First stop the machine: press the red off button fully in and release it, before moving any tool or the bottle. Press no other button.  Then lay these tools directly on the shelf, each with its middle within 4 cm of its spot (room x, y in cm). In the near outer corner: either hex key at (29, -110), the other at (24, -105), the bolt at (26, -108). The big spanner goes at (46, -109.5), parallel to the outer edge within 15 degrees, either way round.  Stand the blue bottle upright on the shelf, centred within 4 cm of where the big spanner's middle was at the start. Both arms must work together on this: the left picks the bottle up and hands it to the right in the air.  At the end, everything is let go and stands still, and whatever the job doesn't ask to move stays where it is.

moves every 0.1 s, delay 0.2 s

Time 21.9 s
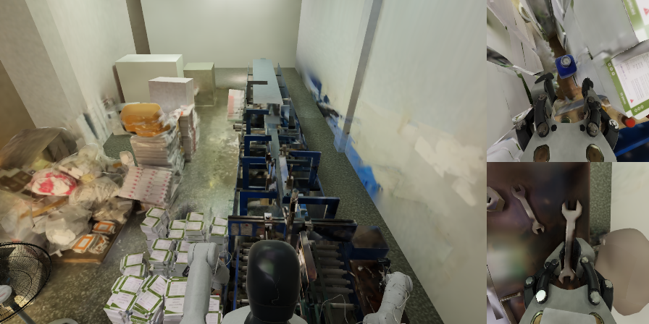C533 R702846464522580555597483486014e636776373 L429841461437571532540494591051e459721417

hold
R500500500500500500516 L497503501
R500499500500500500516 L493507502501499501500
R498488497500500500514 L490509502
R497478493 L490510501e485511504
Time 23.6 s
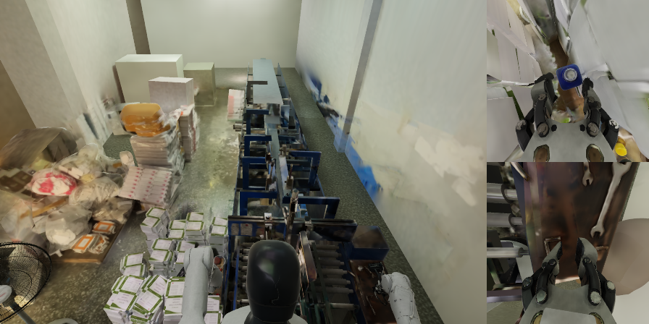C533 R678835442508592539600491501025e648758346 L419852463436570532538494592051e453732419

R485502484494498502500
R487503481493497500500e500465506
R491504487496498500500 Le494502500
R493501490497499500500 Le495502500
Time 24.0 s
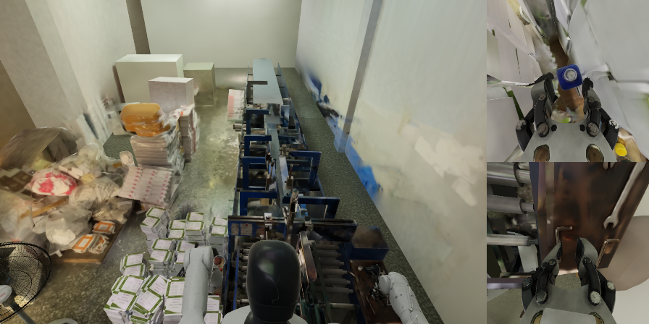C533 R672836437505594533600493504025e649745346 L418852463436570532538494592051e452732419

R493500492497499501500
R493501492497499501500
R494501493
R494500494498499500500
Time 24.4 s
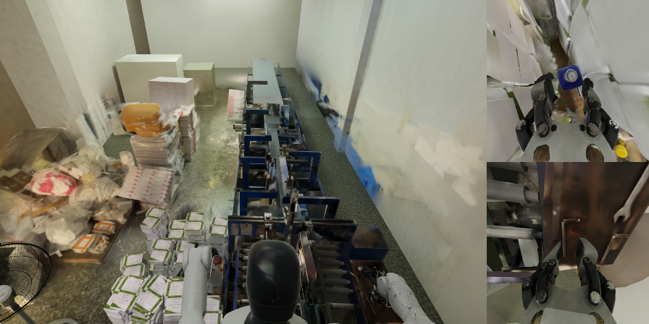C533 R669836433504595530600494506025e648739347 L418852463436570531538494592051e452732419

R495500495
R496500495498499501500
R496501495
R496501496
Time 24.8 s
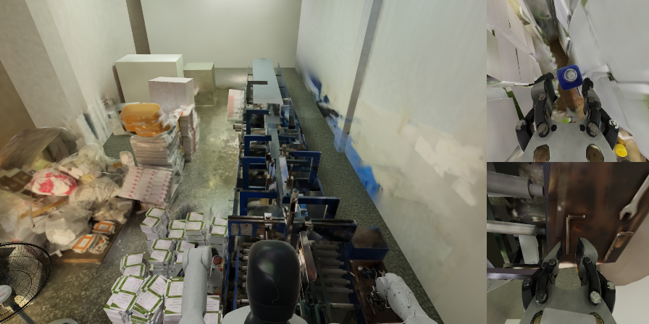C533 R667836432503596528600494508025e648737347 L418852463436570532538494592051e452732419

R497500497
hold
hold
hold
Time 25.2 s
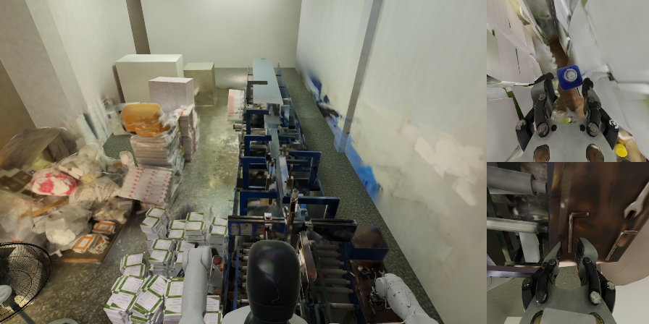C533 R666836431503596528600495508025e648736347 L418852463436570532538494592051e451732419

hold
L495504501
L491508501
R502514502 L489510501
R504527504 L489509503
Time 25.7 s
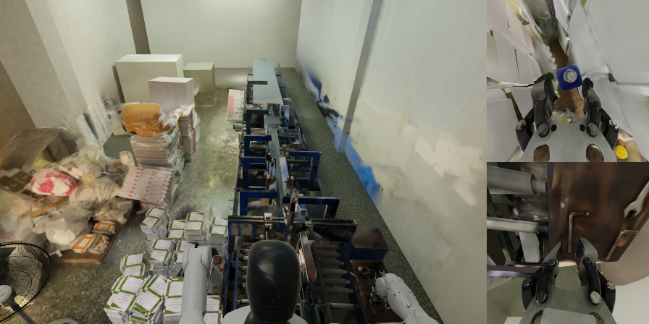C533 R666836431503596527600495508025e648739347 L417853463436570532538494592051e451733420

R501528503 L491507503
R499521504 L493505502
R499512505e497542493 L496504501500500500460
R499509505 L497502501500500500460
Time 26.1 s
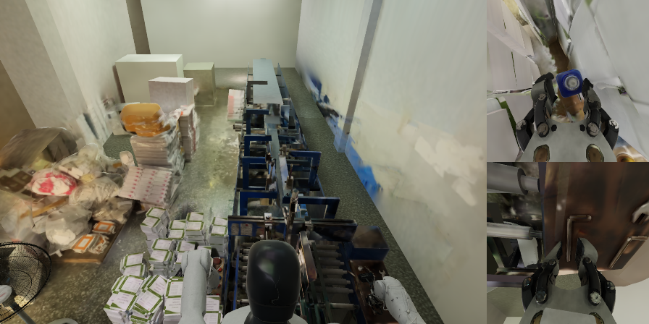C533 R668845432504596526599494509025e648751345 L414856464436570532538494592051e450736420

R500503504501501501475 L497501500500499501461
R500503501500501501475 L498501500500500500472
R500503499499500500486 L500501500500500500472
R500502499500500500494 L501501499500500500472e505500500
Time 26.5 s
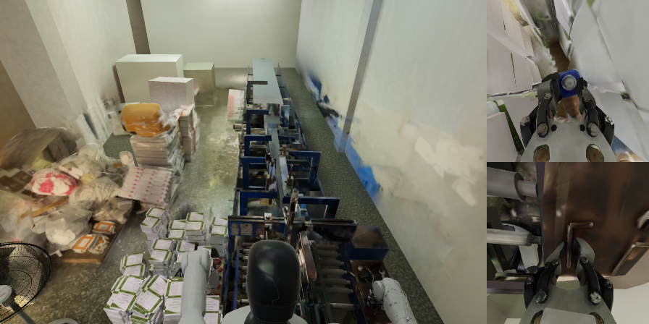C533 R667847433503596527600495508006e648760344 L413856465435569531538494592030e450737420

R500499499500500500494 L501497497
R500497499499500500494 L501493495499499500490
R500490499 L502484493498498501490
R500483501e504470504 L502475495498497502490
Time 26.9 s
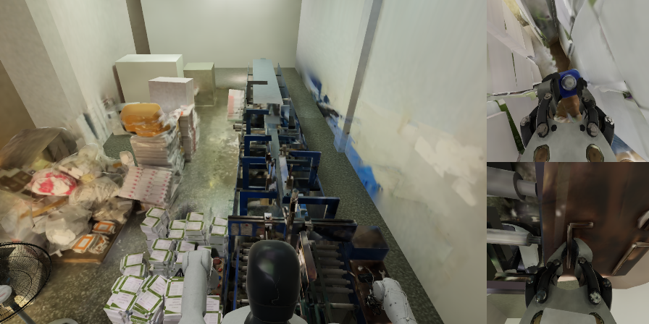C533 R667846433503596526600495508006e648757344 L413856463435570530537495593029e451735420

R502480501e504454509 L504467497499498502474
R503480499 L505463498500499501474
R502490498 L503475500500499501474
R501498497 L501488502
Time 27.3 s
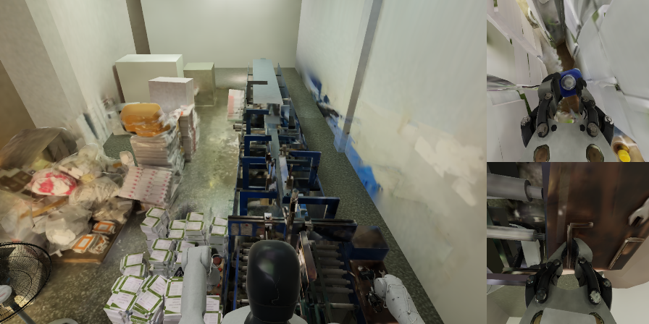C533 R667839434502596527600496507006e649748346 L415846460433570526534498594027e451728419

L500497501
R500498501 L500497502
L499497502
L499497502
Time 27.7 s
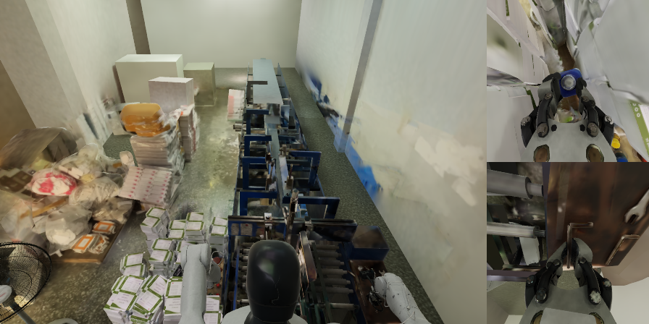C533 R667839433503596526600495508006e649744347 L415844460433570525534499594027e451725418

L500498502
L499498501
hold
hold
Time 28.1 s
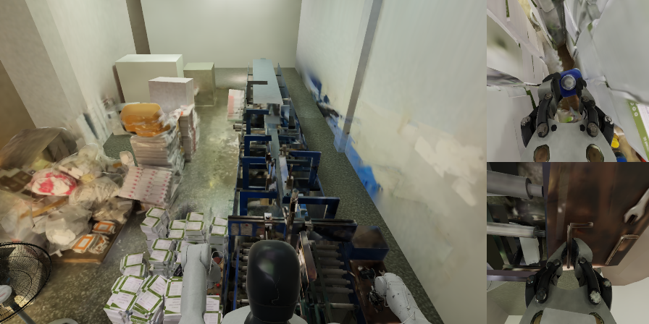C533 R667838433503596526600495508006e649743347 L415843460433570525534498594027e451724418

hold
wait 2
R509501493500503500494
R518501486500505500494
R527501479500507499494
